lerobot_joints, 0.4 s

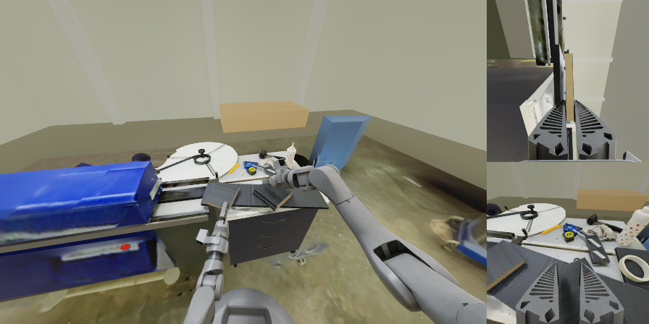R joints -29 -27 -21 -106 47 -64 -17, 682 -108 124, 69 27 -67, 35 -94 -1, 54. L joints 74 -5 11 -84 -85 -10 -29, 540 127 58, 100 -3 0, 0 -1 100, 21. Base. Camera 55 23 682, 82 2 -57, 3 -100 1
{"right_j1.pos": -28.9, "right_j2.pos": -26.9, "right_j3.pos": -21.5, "right_j4.pos": -105.5, "right_j5.pos": 47.3, "right_j6.pos": -64.4, "right_j7.pos": -16.7, "right_grip.pos": 45, "left_j1.pos": 74.1, "left_j2.pos": -4.6, "left_j3.pos": 11.1, "left_j4.pos": -84.3, "left_j5.pos": -85.0, "left_j6.pos": -10.0, "left_j7.pos": -28.7, "left_grip.pos": 17, "forward.pos": 0.0, "left.pos": 0.0, "turn_left.pos": 0.0}

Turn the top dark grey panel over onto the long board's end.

{"right_j1.pos": -26.6, "right_j2.pos": -28.5, "right_j3.pos": -23.8, "right_j4.pos": -103.3, "right_j5.pos": 49.2, "right_j6.pos": -62.4, "right_j7.pos": -16.9, "right_grip.pos": 46, "left_j1.pos": 73.9, "left_j2.pos": -4.0, "left_j3.pos": 12.1, "left_j4.pos": -84.3, "left_j5.pos": -86.3, "left_j6.pos": -10.2, "left_j7.pos": -28.7, "left_grip.pos": 0, "forward.pos": -0.1, "left.pos": -0.2, "turn_left.pos": 0.0}
